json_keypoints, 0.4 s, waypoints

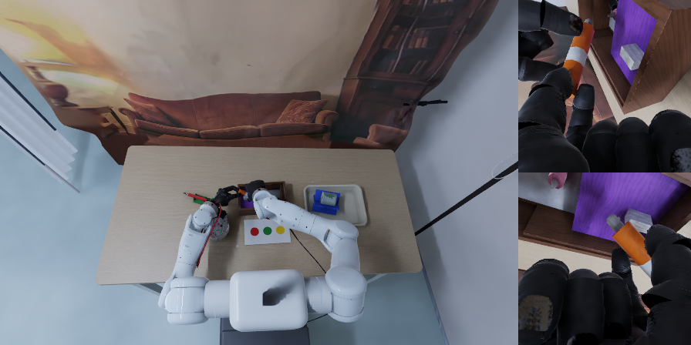R 508 44 117, -1 53 -85, -98 18 12, 30, tips 6 -129 190, 5 -167 192, -5 -135 119, 4 -134 105, 26 -135 103. L 520 98 141, 23 -96 18, 83 10 -54, 11, tips 22 138 188, 23 160 180, -2 143 106, 14 142 90, 39 133 86. Camera -103 27 1410, 50 -2 -87, -4 -100 0
{"right": {"points": [509.3, -19.6, 219.2, 532.5, 39.5, 114.3, 483.3, 48.4, 120.6], "thumb": [6.1, -128.7, 189.8], "index": [5.5, -167.2, 192.2], "middle": [-5.5, -135.5, 118.8], "ring": [4.1, -134.5, 104.9], "little": [25.6, -135.2, 102.7]}, "left": {"points": [492.6, 212.4, 119.4, 533.2, 99.2, 132.8, 507.5, 96.2, 149.6], "thumb": [21.8, 137.7, 188.4], "index": [22.9, 160.4, 180.1], "middle": [-1.5, 142.6, 105.9], "ring": [14.1, 142.4, 90.0], "little": [39.4, 133.2, 85.9]}}

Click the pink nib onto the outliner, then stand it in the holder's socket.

{"right": {"points": [509.7, -16.6, 214.8, 519.3, 45.1, 111.6, 497.4, 49.1, 114.4], "thumb": [11.2, -134.1, 186.5], "index": [7.7, -161.3, 188.4], "middle": [-5.6, -135.5, 118.7]}, "left": {"points": [492.6, 212.3, 119.5, 529.5, 98.7, 135.4, 511.2, 96.5, 147.2], "thumb": [21.6, 138.0, 188.4], "index": [22.7, 160.9, 180.5]}}
